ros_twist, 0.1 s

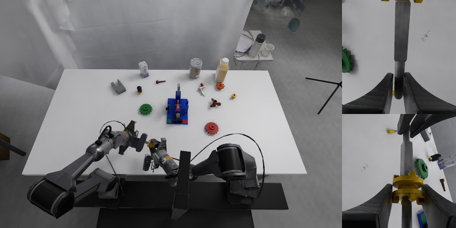R 170 109 90, 78 49 -39, 56 -25 79, 33. L 204 202 99, 43 -19 -88, -80 36 -47, 10. Camera -173 38 927, 52 -2 -85, -1 -100 2

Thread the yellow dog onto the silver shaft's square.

right_twist: {linear: {x: 0.000, y: 0.000, z: 0.000}, angular: {x: 0.00, y: 0.00, z: 0.00}}
right_gripper: {position: 0.023}
left_twist: {linear: {x: 0.000, y: 0.000, z: 0.000}, angular: {x: 0.00, y: 0.00, z: 0.00}}
left_gripper: {position: 0.000}
